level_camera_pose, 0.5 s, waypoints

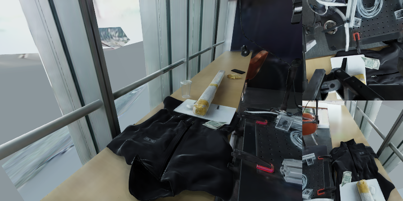R 470 7 534, 0 99 -11, -66 -8 -75, 82. Camera 404, -3 42 91, 100 8 0
R617502384500599489434492425082

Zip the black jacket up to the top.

R602523384498600492412495452068
